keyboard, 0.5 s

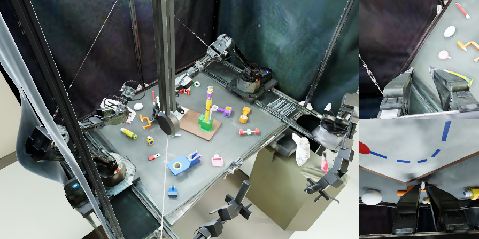R -143 1002 1001, -49 86 -16, 31 0 -95, 7. L -303 821 904, -31 49 82, 82 57 -3, 31. Camera 1017, 0 71 71, 100 0 0

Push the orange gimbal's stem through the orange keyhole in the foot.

R> d1 r33 x7
